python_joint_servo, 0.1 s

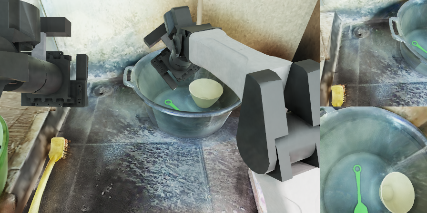R joints 21 127 118 -37 9 -25, 546 -43 218, 70 11 -71, 51 -76 39, 72. L joints 1 72 72 -42 -1 1, 334 220 304, 74 3 -67, 2 -100 -2, 74. Camera -24 -3 629, 73 5 -68, 4 -100 -2
right.servo_j([0.373, 2.224, 2.068, -0.641, 0.158, -0.431])
right.gripper.move(0.072)
left.servo_j([0.013, 1.251, 1.262, -0.741, -0.012, 0.019])
left.gripper.move(0.074)

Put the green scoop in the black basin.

finish()
